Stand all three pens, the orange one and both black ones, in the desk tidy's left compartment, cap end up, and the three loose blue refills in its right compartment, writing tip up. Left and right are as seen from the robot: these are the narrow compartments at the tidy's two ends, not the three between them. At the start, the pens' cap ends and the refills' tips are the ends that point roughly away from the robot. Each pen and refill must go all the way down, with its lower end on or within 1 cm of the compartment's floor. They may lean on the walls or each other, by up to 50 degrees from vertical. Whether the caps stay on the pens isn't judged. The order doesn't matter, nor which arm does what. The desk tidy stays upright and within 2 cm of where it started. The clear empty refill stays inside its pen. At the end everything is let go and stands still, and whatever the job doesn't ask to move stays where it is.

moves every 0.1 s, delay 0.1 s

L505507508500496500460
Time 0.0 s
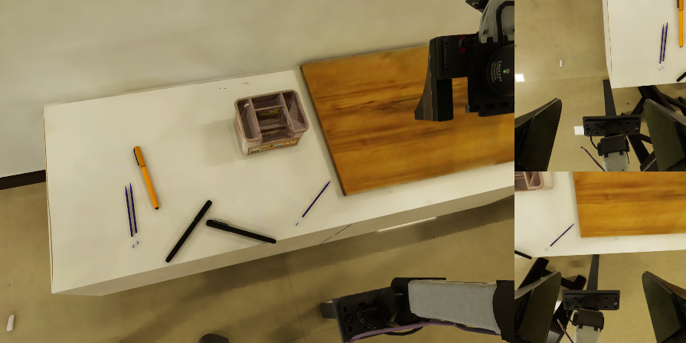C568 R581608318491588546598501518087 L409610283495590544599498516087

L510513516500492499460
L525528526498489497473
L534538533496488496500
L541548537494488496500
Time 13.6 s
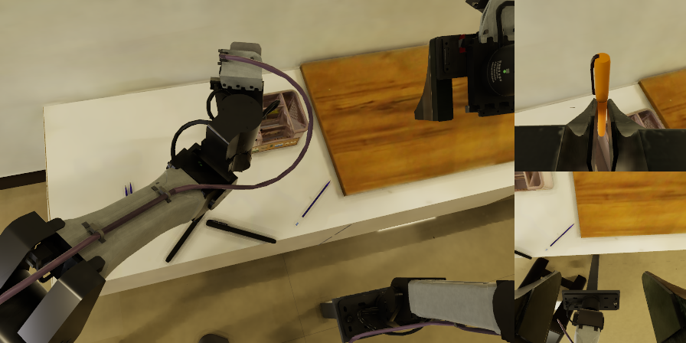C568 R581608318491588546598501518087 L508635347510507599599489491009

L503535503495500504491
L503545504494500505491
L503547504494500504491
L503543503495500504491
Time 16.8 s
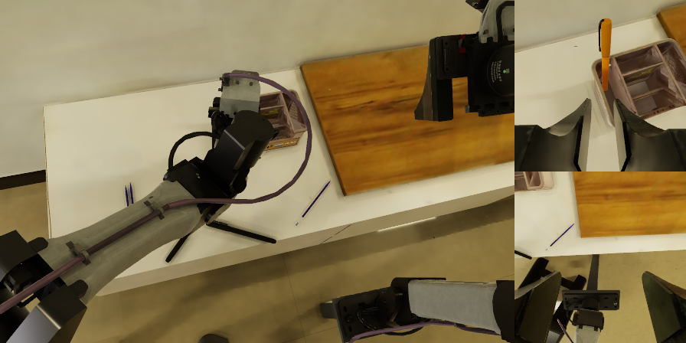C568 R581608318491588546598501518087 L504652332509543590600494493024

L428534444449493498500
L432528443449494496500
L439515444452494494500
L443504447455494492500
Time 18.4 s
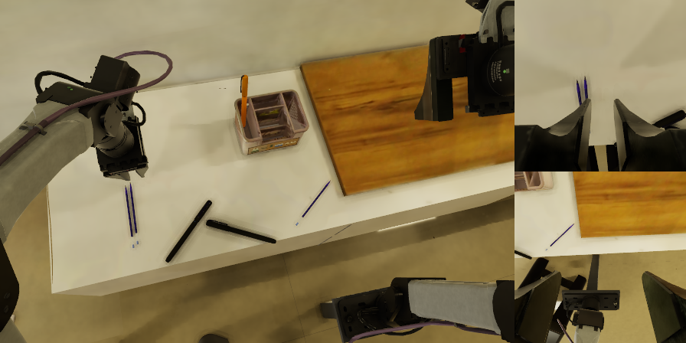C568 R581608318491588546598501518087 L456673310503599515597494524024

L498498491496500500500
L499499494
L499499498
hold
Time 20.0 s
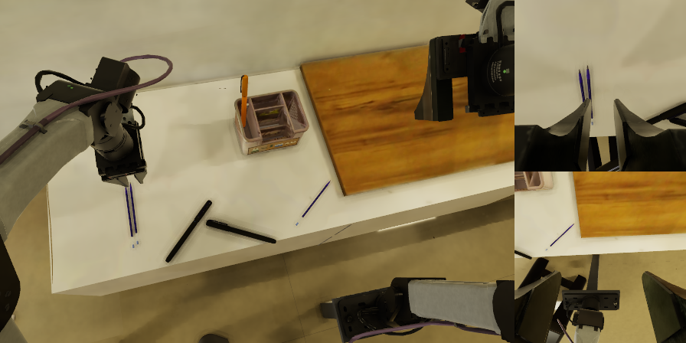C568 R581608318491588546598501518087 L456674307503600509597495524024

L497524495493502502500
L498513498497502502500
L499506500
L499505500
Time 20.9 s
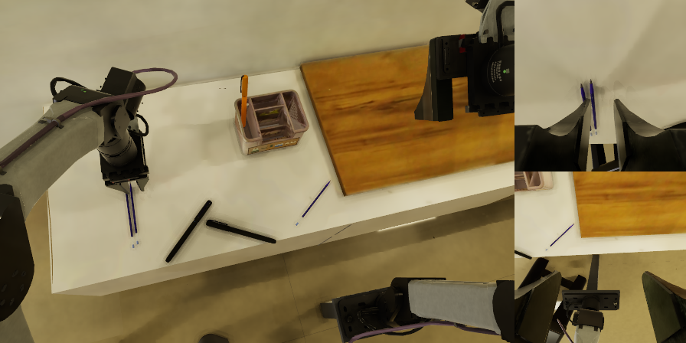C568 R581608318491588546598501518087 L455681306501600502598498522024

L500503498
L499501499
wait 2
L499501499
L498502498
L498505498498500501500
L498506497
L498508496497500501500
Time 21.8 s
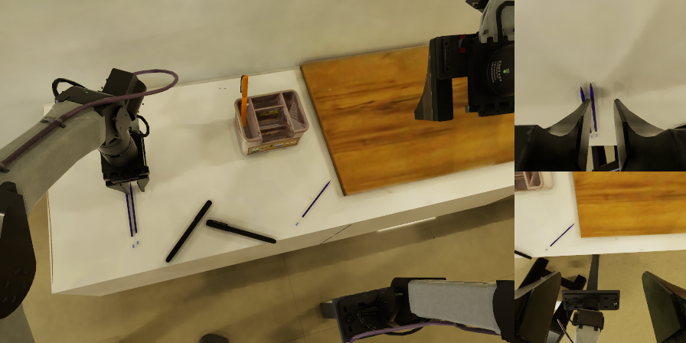C568 R581608318491588546598501518087 L455682306501600501598499522024

L498508496497500501500
L498505497
L499504497
L499504497
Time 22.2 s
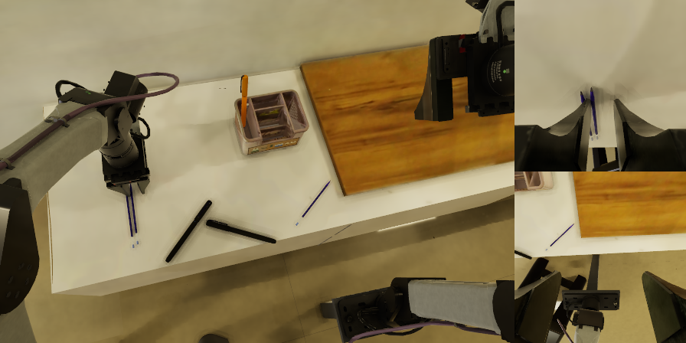C568 R581608318491588546598501518087 L455683305501600500598500522024

L499504497
L498504497
L498504497
L499504497
L499503497
L499503497
L499503497
L499503497
L499503497
L499503497
L499503497498500501476
L499503498498500501476
L497503498499500502489
L497503497
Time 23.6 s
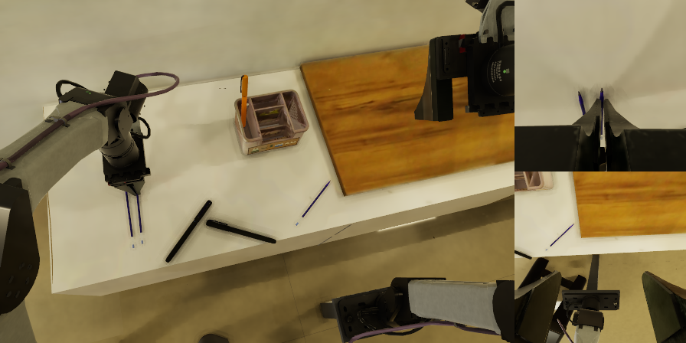C568 R581608318491588546598501518087 L456683305501600500598499522003

L497503497
L496503497
L497492501502499501498
L498481504505499500498
L506465509508498500498
L513449513510497500498
L531434530516497500498
L551423544521497500498
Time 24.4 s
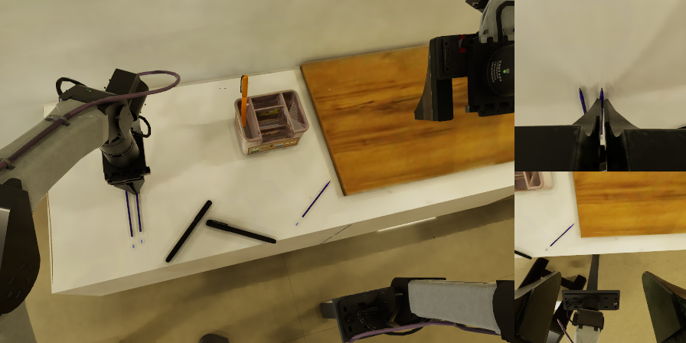C568 R581608318491588546598501518087 L457681307500600501598500522003

L564418554531498499498
L565425553535498498498
L559434548537497499498
L558432553542497498498
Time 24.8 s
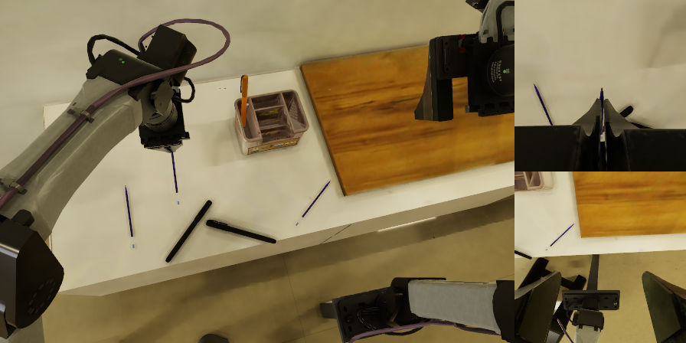C568 R581608318491588546598501518087 L476660322501596529599494516003

L562424559548498496498
L566415562553499494498
L567410561555499492498
L566405559556499492498
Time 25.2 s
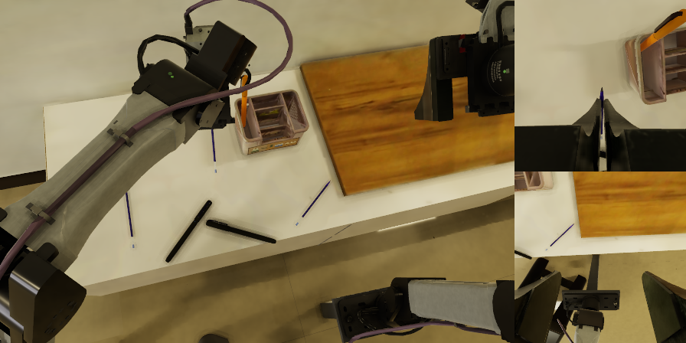C568 R581608318491588546598501518087 L496647334502578563599491508003

L565401556556500491498
L565397553556501490498
L561416544550501489498
L556435536543502488498
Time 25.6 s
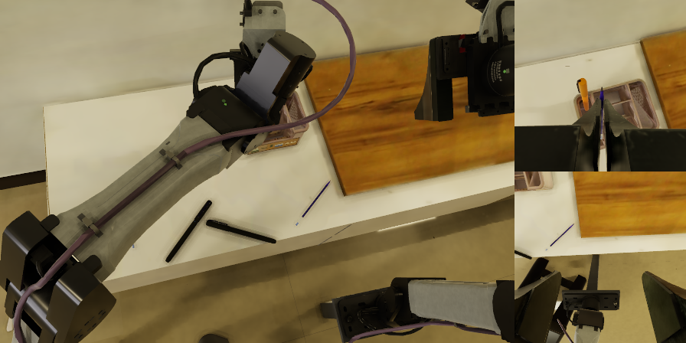C568 R581608318491588546598501518087 L516634348507544589599489498003

L542469524529502490498
L531493514518502492498
L517485508513501492498
L510474504511500491498
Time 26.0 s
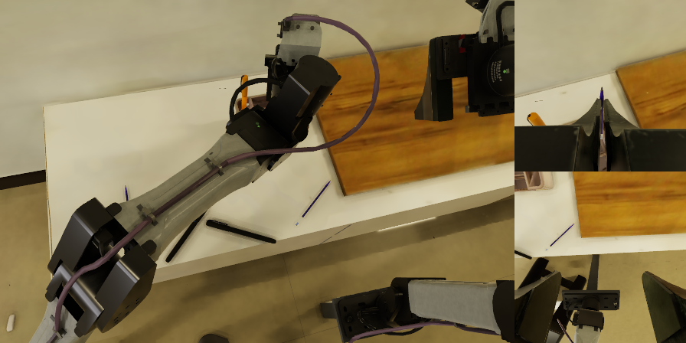C568 R581608318491588546598501518087 L528639354510527596599491492003

L508463503511500491498
L507461502510500490498
L507463502509500491498
L507464501509500491498
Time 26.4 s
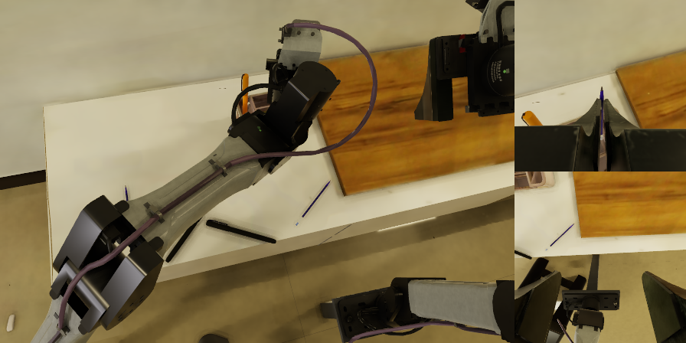C568 R581608318491588546598501518087 L529640355510525596599491492003

L506465501508500492498
L506468500507500492498
L504473500506501494498
L502476500504500495498
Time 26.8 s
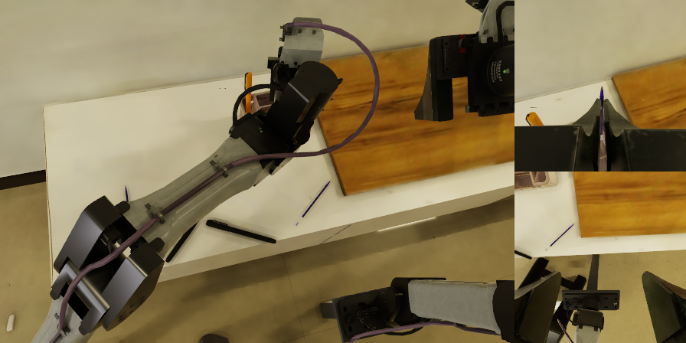C568 R581608318491588546598501518087 L530637355511521597599488492003

L501479499503500496498
L500482499502500497498
L500483499502500497498
L500484499502500497498
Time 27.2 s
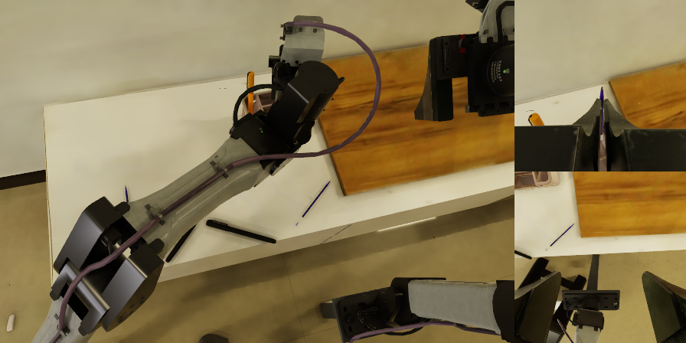C568 R581608318491588546598501518087 L530635356511519598599486491003

L500490500
L499498500
L500505500
L499507500
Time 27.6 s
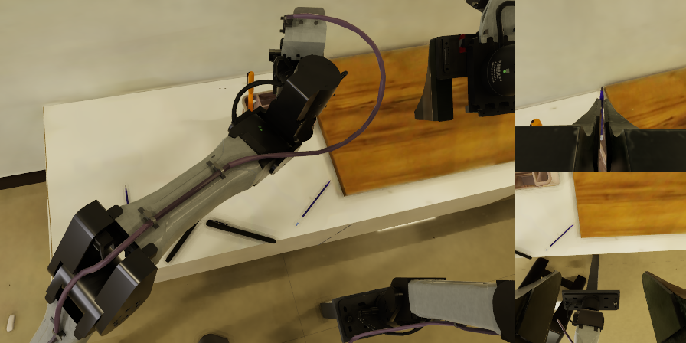C568 R581608318491588546598501518087 L531629355512516598598483491003

L499507500
L499507500
L499507500
L499507500
L499507500
L499507500
L499507500
L500518501497500503498
L502530503496500504498
L503543504495500506498
L504556505493500507498
L505568506492500508498
L505574506492500508498
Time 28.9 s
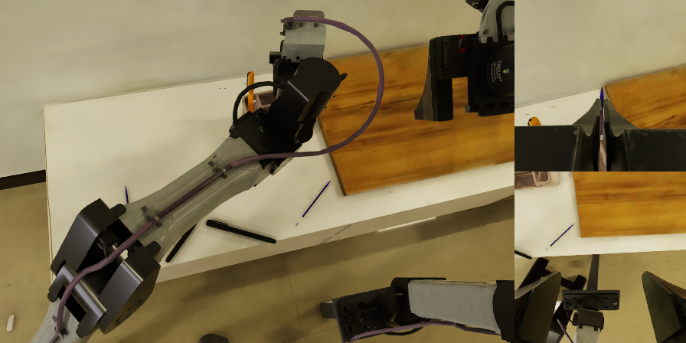C568 R581608318491588546598501518087 L531633356511517598598484491003

L505568505493500507498
L505577504491501509498
L504574502490502510498
L502553501493502507498
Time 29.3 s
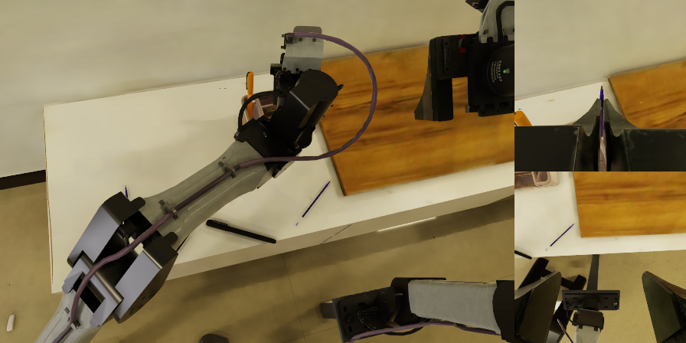C568 R581608318491588546598501518087 L532645357510520597599487493003

L501531500495502505498
L500524500497501504498
L501525500496501504498
L501524500497501504498
L500524500497501504498
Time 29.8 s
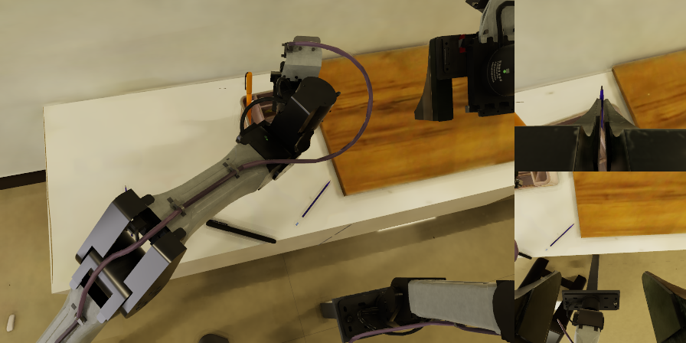C568 R581608318491588546598501518087 L532649357510523597599489493003

L500521500497501503498
L500514500498501503498
L500507500
L499502500
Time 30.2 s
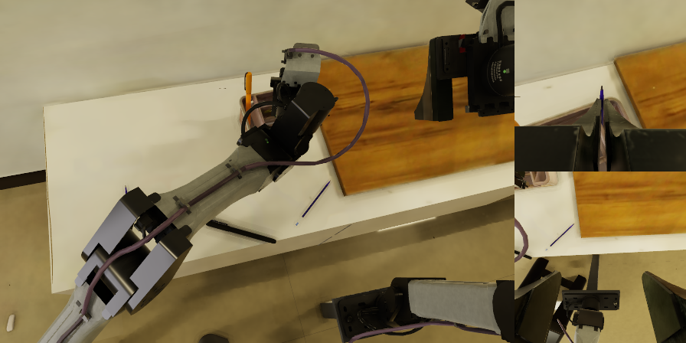C568 R581608318491588546598501518087 L533655357510525596599490493003

hold
hold
L499501500500500501522
L499501500500500501522
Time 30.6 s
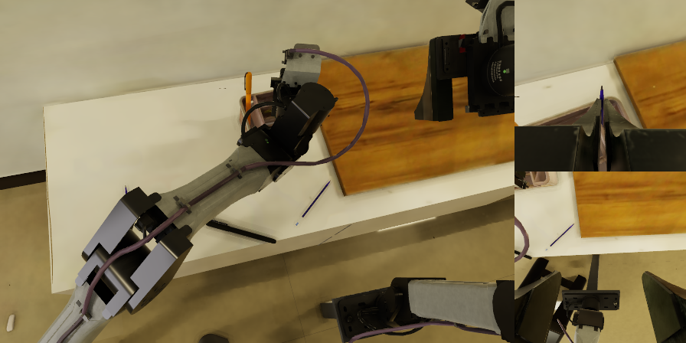C568 R581608318491588546598501518087 L533655357510525596599491492005

L499501500500500500517
L499500499
L500501499
hold
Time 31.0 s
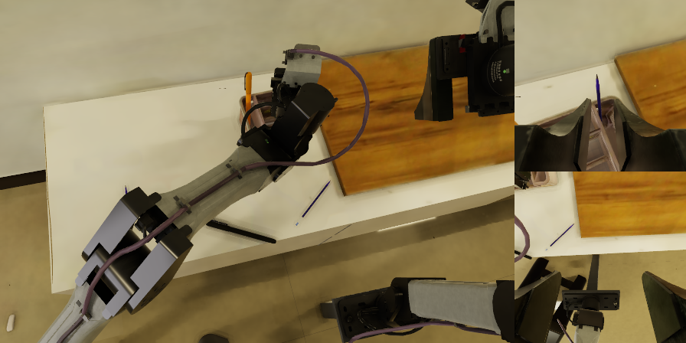C568 R581608318491588546598501518087 L533655357510526596599492492024

L500480500502500497500
L500463500504500495500
L495467477494500498500
L490471453484500501500
L473472441477499499500
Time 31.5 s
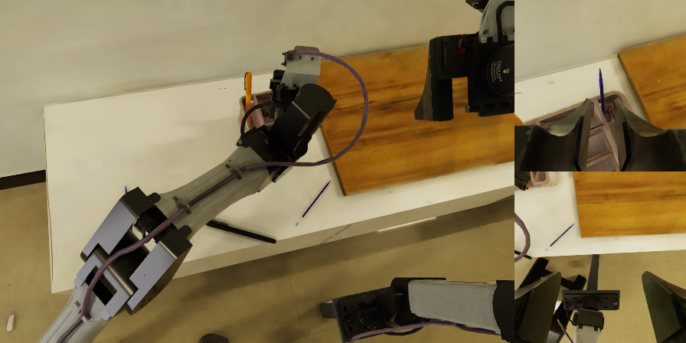C568 R581608318491588546598501518087 L531657355509531595600495492024

L463470437475499495500
L448481445473497493500
L439495453472495492500
L430506460471493493500
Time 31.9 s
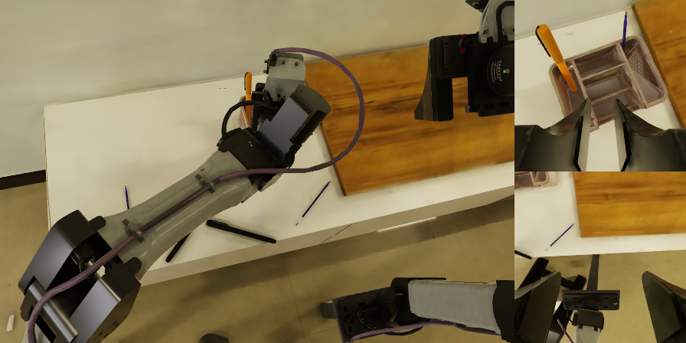C568 R581608318491588546598501518087 L520652337509553584600493493024

L426512460470493495500
L429509458471494495500
L433504456472495494500
L435502456473495494500
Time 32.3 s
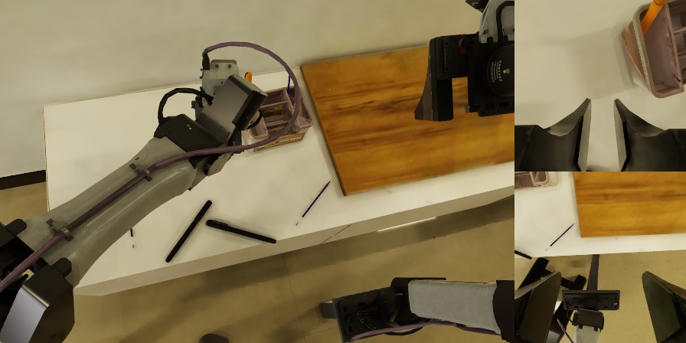C568 R581608318491588546598501518087 L496660327504577564600492503024

L435502456473495494500
L434504456472495495500
L434505454472496496500
L435506457473497496500
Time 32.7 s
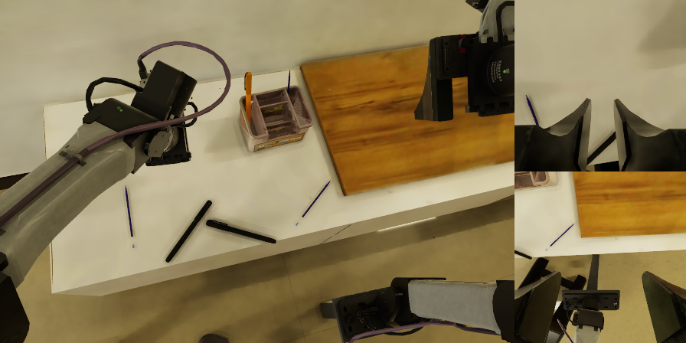C568 R581608318491588546598501518087 L472665317502591541598491515024

L438507458475497497500
L455510468480498498500
L472515476483498499500
L489511482488500499500
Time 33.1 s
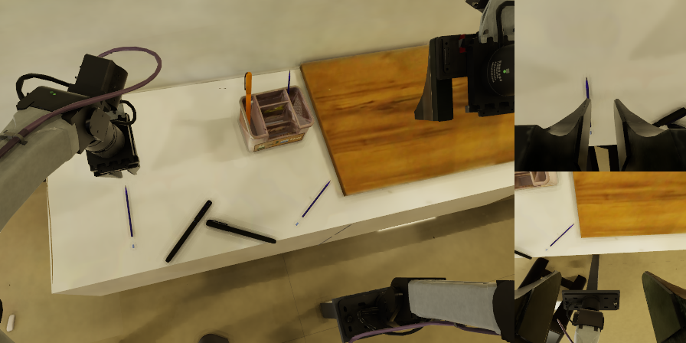C568 R581608318491588546598501518087 L452670310502598521597493525024

L498508484491501499500
L500501487494501499500
L500497489496501500500
L500497489496501500500
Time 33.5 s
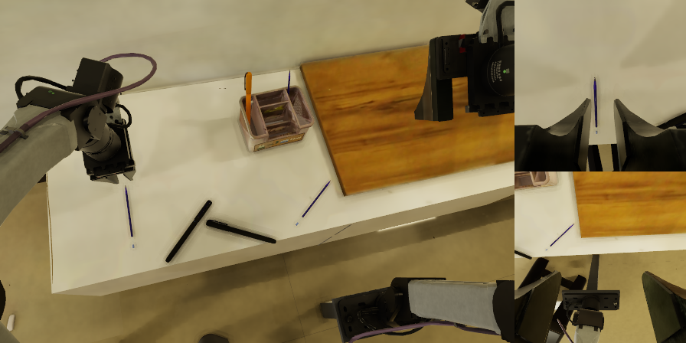C568 R581608318491588546598501518087 L451673309502599516597494525024

L500497489496501500500
L499497491496500500500
L500497493
L500497496
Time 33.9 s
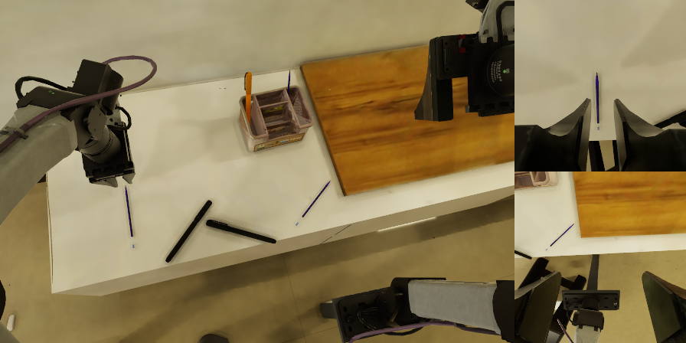C568 R581608318491588546598501518087 L451673307502599513597495525024

L501497499
L500497501
L500498502
L500498503
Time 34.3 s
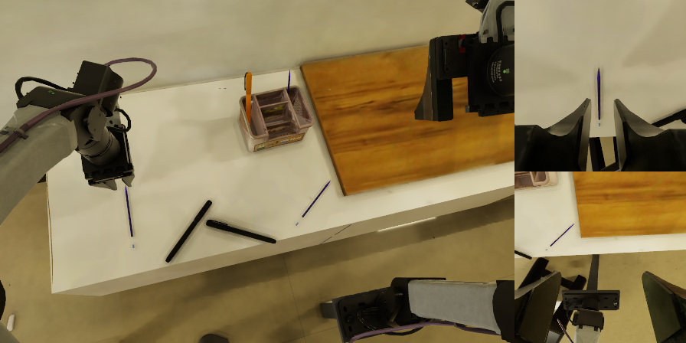C568 R581608318491588546598501518087 L451673305502599511597495525024

L501498503
L501498503
L501498503
L500498503
L500498503
L500498502
L501508499498500500500
L501518496495500501500
L501522495494500501500
L500526493492500501500
L499528493492500501500
L499527493492500501500
L499526492492500501500
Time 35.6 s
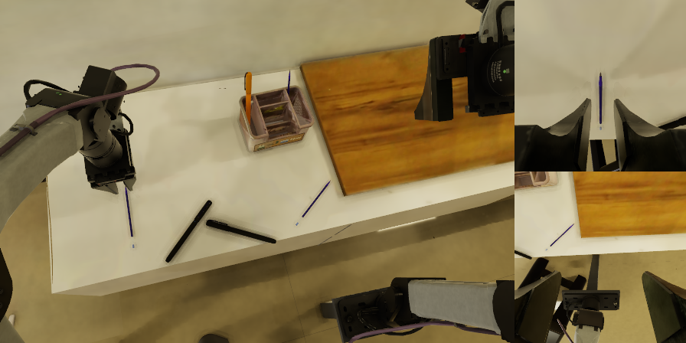C568 R581608318491588546598501518087 L451677304501600506597497525024

L499526492492500502500
L499522494494500501500
L499517495495500501500
L500513496497500501500
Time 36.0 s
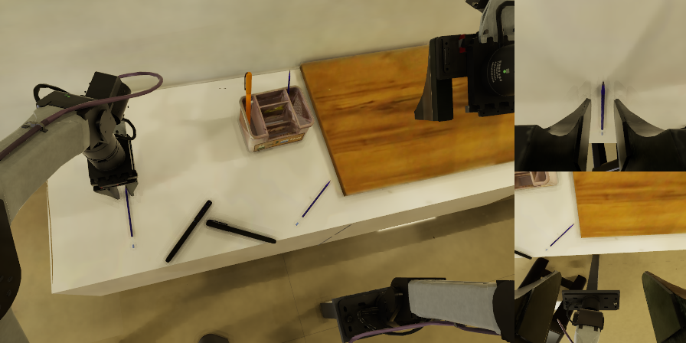C568 R581608318491588546598501518087 L450681303501600501597499525024

L500512497
L500512497497500501500
L500512497497500501500
L500511497
L500507498
